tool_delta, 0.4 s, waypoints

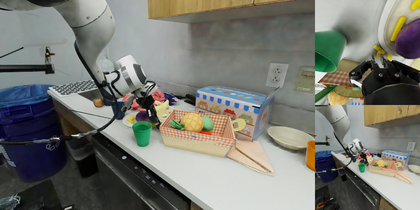R -2 385 697, 41 91 -2, -1 2 100, 28. Camera 403, -1 38 93, 100 2 0

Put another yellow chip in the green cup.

R499503502497501500501
